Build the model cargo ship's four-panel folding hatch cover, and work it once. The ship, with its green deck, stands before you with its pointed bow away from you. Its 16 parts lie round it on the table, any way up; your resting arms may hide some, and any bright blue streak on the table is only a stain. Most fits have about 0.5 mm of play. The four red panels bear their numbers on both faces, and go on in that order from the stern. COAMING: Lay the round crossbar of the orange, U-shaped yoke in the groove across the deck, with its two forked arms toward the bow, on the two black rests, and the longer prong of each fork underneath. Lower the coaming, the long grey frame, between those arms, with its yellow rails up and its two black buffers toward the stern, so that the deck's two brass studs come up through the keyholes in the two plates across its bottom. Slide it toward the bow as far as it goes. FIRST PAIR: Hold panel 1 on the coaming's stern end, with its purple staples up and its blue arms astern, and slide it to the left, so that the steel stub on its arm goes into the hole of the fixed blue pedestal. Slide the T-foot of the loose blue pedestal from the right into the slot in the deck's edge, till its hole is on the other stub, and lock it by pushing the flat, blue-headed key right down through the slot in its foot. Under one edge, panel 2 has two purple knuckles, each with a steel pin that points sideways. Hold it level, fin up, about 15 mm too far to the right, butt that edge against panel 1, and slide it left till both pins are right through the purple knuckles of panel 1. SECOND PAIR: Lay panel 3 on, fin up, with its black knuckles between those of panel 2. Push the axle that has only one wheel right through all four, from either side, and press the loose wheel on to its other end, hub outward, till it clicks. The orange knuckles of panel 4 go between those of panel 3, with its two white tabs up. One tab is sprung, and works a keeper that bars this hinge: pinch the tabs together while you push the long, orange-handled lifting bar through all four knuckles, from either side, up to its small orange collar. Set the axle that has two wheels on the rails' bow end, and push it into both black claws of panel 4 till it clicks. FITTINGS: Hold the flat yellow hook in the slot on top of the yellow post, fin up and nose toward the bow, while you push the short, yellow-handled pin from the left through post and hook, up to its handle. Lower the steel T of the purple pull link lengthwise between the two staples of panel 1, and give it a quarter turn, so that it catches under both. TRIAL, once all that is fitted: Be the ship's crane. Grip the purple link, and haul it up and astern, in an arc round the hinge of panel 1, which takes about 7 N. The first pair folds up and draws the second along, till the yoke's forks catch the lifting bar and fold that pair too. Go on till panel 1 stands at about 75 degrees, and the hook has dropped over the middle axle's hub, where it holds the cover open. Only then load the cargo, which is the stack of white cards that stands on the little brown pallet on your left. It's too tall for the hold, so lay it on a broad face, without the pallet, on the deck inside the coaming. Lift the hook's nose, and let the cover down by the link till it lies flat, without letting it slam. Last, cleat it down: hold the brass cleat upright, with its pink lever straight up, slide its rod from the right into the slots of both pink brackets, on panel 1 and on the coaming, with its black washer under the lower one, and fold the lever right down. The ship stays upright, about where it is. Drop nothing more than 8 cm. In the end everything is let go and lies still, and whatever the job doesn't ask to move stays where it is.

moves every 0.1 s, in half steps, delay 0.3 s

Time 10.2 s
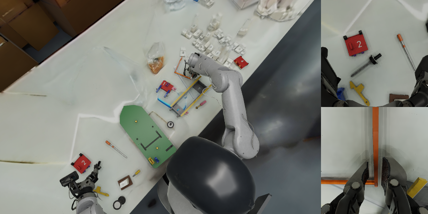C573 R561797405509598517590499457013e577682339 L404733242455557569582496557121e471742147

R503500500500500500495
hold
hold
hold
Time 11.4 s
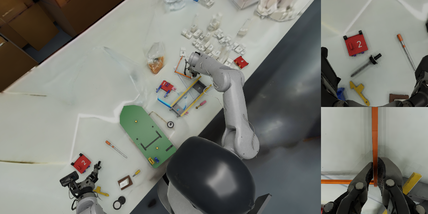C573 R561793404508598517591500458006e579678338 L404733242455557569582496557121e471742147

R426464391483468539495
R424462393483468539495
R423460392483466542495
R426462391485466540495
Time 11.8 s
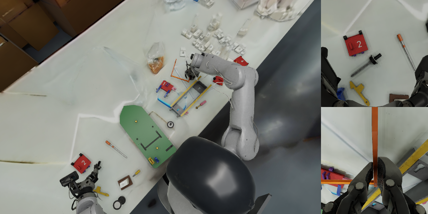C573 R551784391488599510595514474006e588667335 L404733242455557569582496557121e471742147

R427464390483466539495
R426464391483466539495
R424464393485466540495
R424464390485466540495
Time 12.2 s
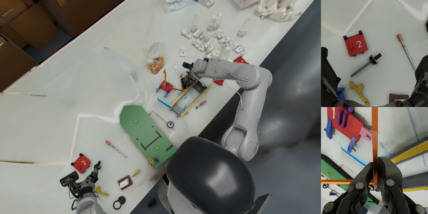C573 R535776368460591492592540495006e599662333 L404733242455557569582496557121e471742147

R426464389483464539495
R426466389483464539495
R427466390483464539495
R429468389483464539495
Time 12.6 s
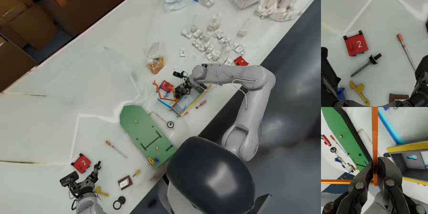C573 R520768346440575470576565510006e603665333 L404733242455557569582496557121e471742147

R429470389485464537495
R429472389483464536495
R429470389483464536495
R427472387485464537495
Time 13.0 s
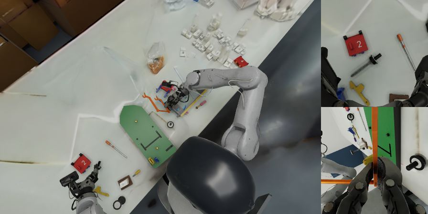C573 R505760324432551447549585519006e599672336 L404733242455557569582496557121e471742147

R429472389485464537495
R431474391485464535495
R442480409487470529495
R451484423490476523495
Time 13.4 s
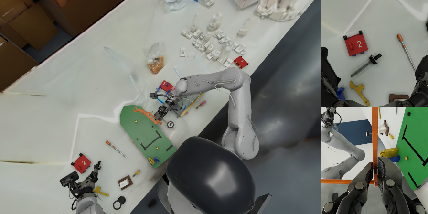C573 R489752300439522424514598517006e582681339 L404733242455557569582496557121e471742147

R465490446494484516495e466548493
R476492461495488512495e484544496
R488494484495496506495
R495500493
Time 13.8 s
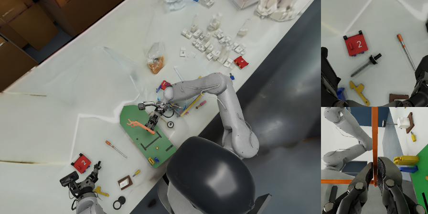C573 R481748286450508414496599511006e570689338 L404733242455557569582496557121e471742147

hold
hold
hold
L503502506501502499500e499500501
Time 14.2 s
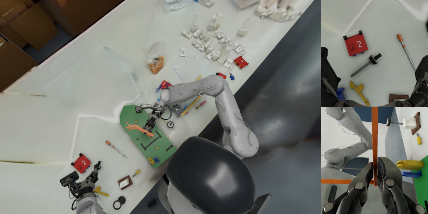C573 R479747283453504412492599509006e568694337 L404733242455557569582496557121e471742147

L515506519501508496500e494498503
L531512540504516490500e489498509
L548518560505524486500e482496514
L564522572506530481500e477494517
L581522580506536476500e473492521
L594522584507540471500e467490524
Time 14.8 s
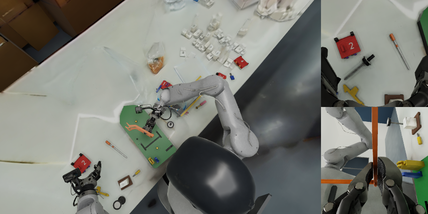C573 R478747282453504412492599509006e568694337 L409735247464557574586490550121e470742148

L606522583507544469500e466486526
L614522574504544466500e464484527
L618518564504544463500e463482529
L618512554504544460500e463478529
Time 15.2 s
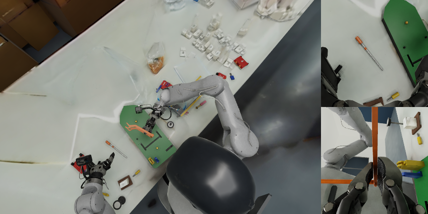C573 R478747282453504412492599509006e568694337 L428739263496557582593471524121e465740152

L612510540501540457500e462476527
L603508529499536456500e462472527
L589506522497532456500e463470526
L571504514494526456500e464468527
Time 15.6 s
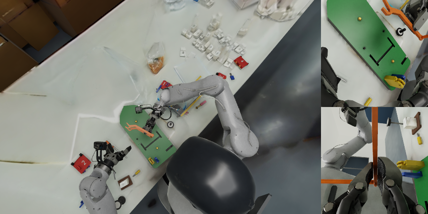C573 R478747282453504412492599509006e568694337 L453741275538548579583445494121e457736158

L551502509491518457500e467466524
L531504507490512458500e468466520
L513504506490506461500e471464520
L496506507488500462500e474464517
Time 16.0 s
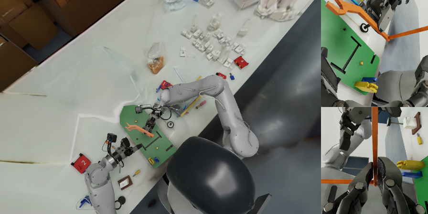C573 R478747282453504412492599509006e568694337 L470740278567531567558421479121e450730163

L479508508487496467500e477464514
L466510507487492472500e478466512
L457508509489488476500e482468508
L452510508492484479500e485470505
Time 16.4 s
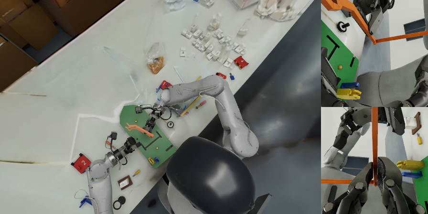C573 R478747282453504412492599509006e568694337 L472739280577514563531406483121e445724166

L451510506492484482500e487474505
L452510502492486488500e489478503
L456506503494488492500e492482503
L468506503495490493500e494486503
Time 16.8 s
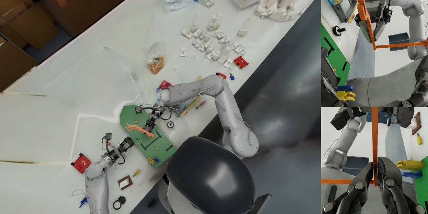C573 R478747282453504412492599509006e568694337 L463740282572504569514401491121e441718168

L480504501498494496500e497492503
L492502500e499496501
L497500500
hold
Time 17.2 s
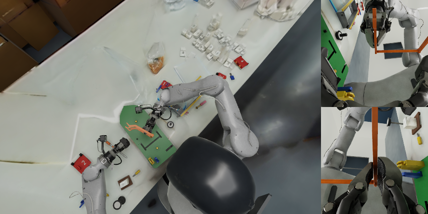C573 R478747282453504412492599509006e568694337 L455741283567502574508400495121e440714169

hold
hold
L513500515500500500460
L530500533500500500460
L538500535500502500460
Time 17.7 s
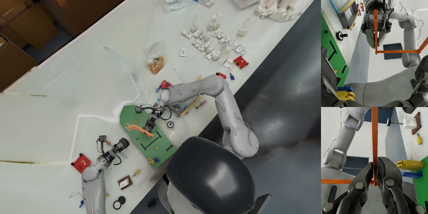C573 R478747282453504412492599509006e568694337 L455741283567502575508400495121e440714169

L534500531500502500460
L518500516500500500460
L509498505500502500460
L500500500499500501476
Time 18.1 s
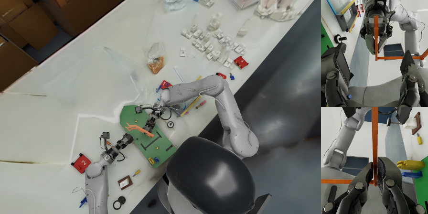C573 R478747282453504412492599509006e568694337 L459741288566502575508400495071e440715171

L500502500500500500489
hold
hold
hold
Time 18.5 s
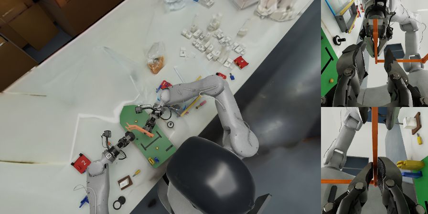C573 R478747282453504412492599509006e568694337 L461741289567502575508400495025e440715172

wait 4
L512498514
L522498526
L530498530
L528498528500502500500
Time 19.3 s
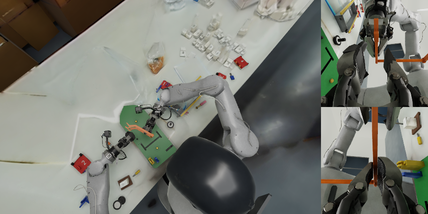C573 R478747282453504412492599509006e568694337 L461741290566502575508400495024e440716173

L524498524
L521498522
L510500512
L504500504
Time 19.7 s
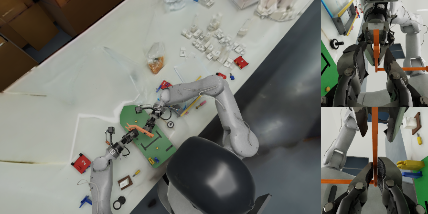C573 R478747282453504412492599509006e568694337 L466741295567501574507400495024e440717176

hold
hold
L501500501499500501476
L501500501499500501476
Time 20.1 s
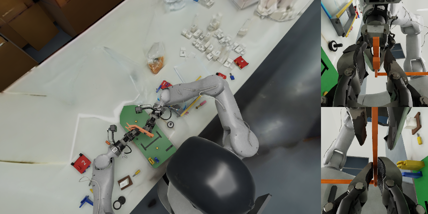C573 R478747282453504412492599509006e568694337 L468741297567501574507400495024e440717178

L500498500500500500487
L499500501500500500495
L499500501500500500495
L500500500500500500495
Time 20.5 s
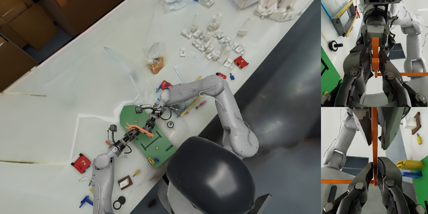C573 R478747282453504412492599509006e568694337 L469741297567502574507400496006e440717178

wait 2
R500498500500500500519
R500498500500500500519
R500498500500500500514
R501500501e514516502
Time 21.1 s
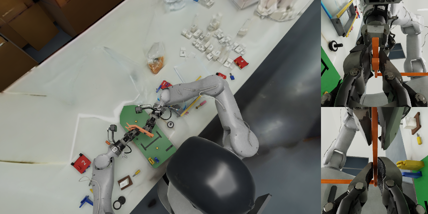C573 R478747282453504412492599509007e568694337 L468741298567502574507400496006e440717178

R509500514e524522506
R516500530
R522502544
R524502551
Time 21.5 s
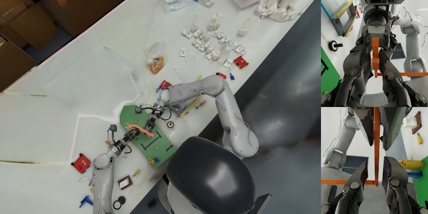C573 R479747282453504412492599509023e569695338 L469741297567502574507400496006e440717178

R520502546
R516502536e524516503
R509502519e517516502
R505504510
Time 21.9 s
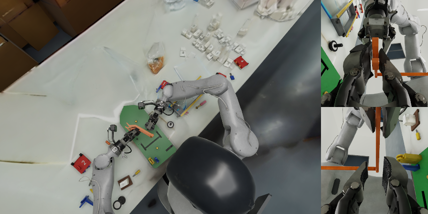C573 R483746290453503412491599508023e574697339 L468741297567502574507400496006e440717178

R503504503
R501504501
R501504501
R501504501
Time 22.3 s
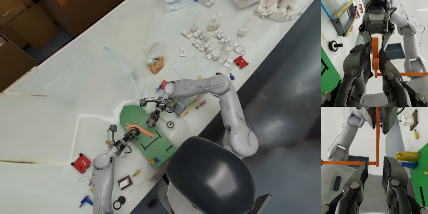C573 R485746293453503412491599508023e577698339 L468741297567502574507400496006e440717178

R501504501
R501504501
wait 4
R509496517501504493540 L499506499493500507495
R520492532504510487540 L496514496484500515495
R541484562509520476540 L493520493473502527495
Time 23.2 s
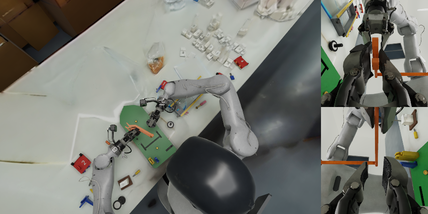C573 R485747293453504412492599509023e578698339 L468741297567502574507400496006e440716178

R557478580511526464540 L490528491465502536495
R567468599512532460540 L488530489459502541495
R571466606514534458539 L490532488457502544495
R573462610514536458523 L491530489455502546495
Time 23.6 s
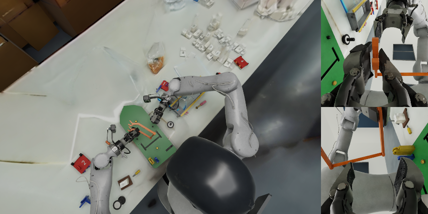C573 R490746301446515417508599512073e587693340 L468747297566524572521403512006e438712177

R571460609515536460510 L490530491457504544495
R568462603514534461500 L492532490455504543495
R564462599512530463500 L492534490454504545495
R555468583511526470500 L494532489454506545495
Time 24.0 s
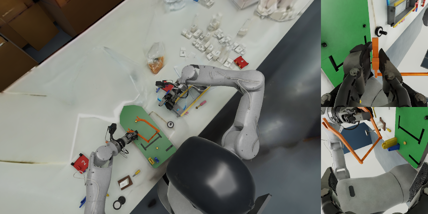C573 R505741322439543434545588515118e608684336 L465757294551565556549424543006e435701180

R543472569510522477500 L492532490454504545495
R530482547506514484500 L490534491455502543495
R518486533504510490500 L491532492458504540495
R509494514501504493500 L491542495467504530495
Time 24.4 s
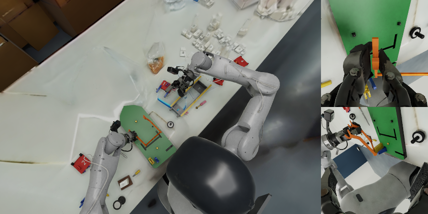C573 R517736340441564451569571511119e619682332 L463767291526593527568462563006e436692195

R502496504 L493550499478502521495
L496546496488500510495
L501536499e512504519
L500520500e506498508
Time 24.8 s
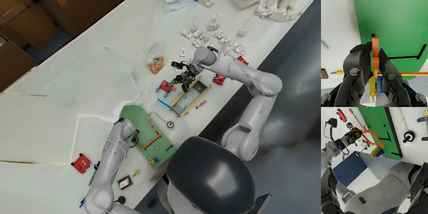C573 R520734345443569456574566508119e621681331 L461776289502600501575498567006e442686212

L499506499
L500498503
hold
hold
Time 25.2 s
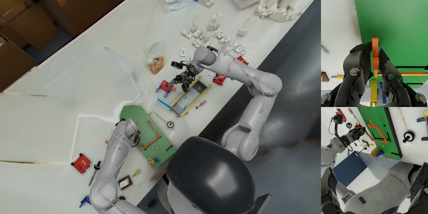C573 R520734345443569456575566508119e620681331 L461783289499600497575502567006e445687217

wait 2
L501504501
L503508500
L503510500
L503512500
L501514499501498499495
L503512497
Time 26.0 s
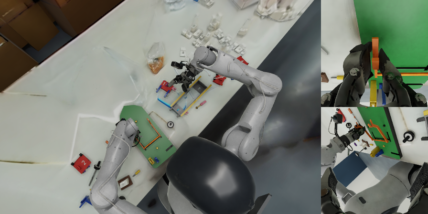C573 R520734345444570455575566508119e620681331 L461783289499600498575502567006e445687217

L501510499e503490506
L503510500e506488508
L496506499
L497508500
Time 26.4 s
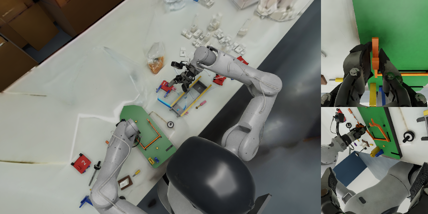C573 R520734345444570455575566508119e620681331 L461785289500600498574501567006e445689217

L499510501
L500510500
L501512499
L500512500e506494508
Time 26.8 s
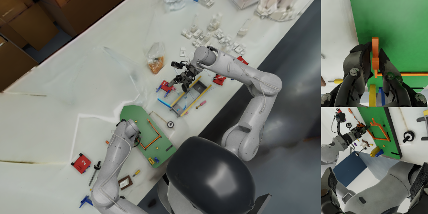C573 R520734345444570455575566508119e620681331 L461787289500600498574501567006e446687218

L500510500e506490508
L497504500
L500500500
hold
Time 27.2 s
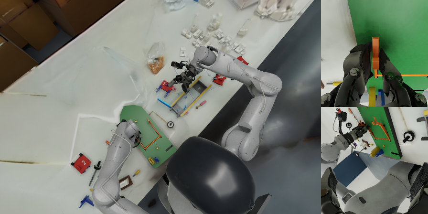C573 R520734345444569455575566508119e620681331 L462789289500600498574501567006e446688219

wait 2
L500500500500500500519
L500500500500500500519
L500500500500500500515
hold
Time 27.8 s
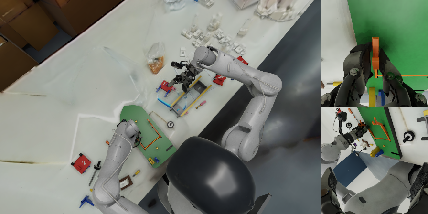C573 R520734345444569455575566508119e620681331 L462789289500600498574501567007e446687219

hold
hold
hold
hold
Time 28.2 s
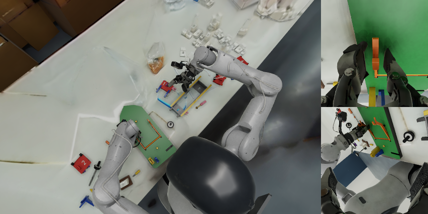C573 R520734345444569455575566508119e620681331 L462789289500600498574501567024e446686219

hold
L500486500
L499472501
L497458503
L497450503
L497458503
L499468501e504466501
L500482500e506476503
